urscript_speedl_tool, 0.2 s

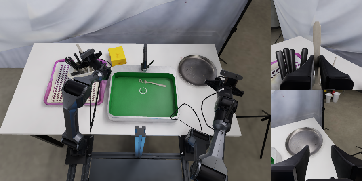R 417 686 419, 37 50 78, 91 -1 -42, 39. L -315 787 664, -67 19 72, 73 0 68, 10. Camera 974, 0 88 47, 100 0 0

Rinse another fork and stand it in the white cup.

speedl(in_tool([0.000, 0.000, 0.000, 0.00, 0.00, 0.00]), a=5) # right
rq_move(152) # right
speedl(in_tool([-0.063, -0.001, -0.011, 0.00, 0.00, 0.00]), a=5) # left
rq_move(255) # left
